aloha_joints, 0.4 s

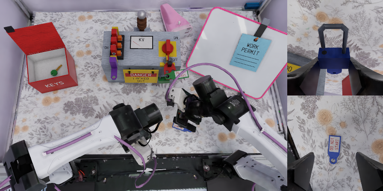R joints 32 70 49 -43 -26 -34, 188 -120 126, 11 59 -80, 96 -27 -7, 71. L joints -64 90 73 -72 0 84, 154 80 134, 1 -1 -100, -53 85 -1, 42. Camera 22 27 893, 31 -1 -95, -3 -100 0
[-1.111, 1.566, 1.266, -1.260, -0.001, 1.471, 0.47, 0.553, 1.214, 0.862, -0.757, -0.460, -0.602, 0.81]

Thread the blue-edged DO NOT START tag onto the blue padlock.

[-1.112, 1.564, 1.264, -1.265, -0.001, 1.466, 0.34, 0.636, 1.173, 0.697, -0.629, -0.289, -0.497, 0.81]
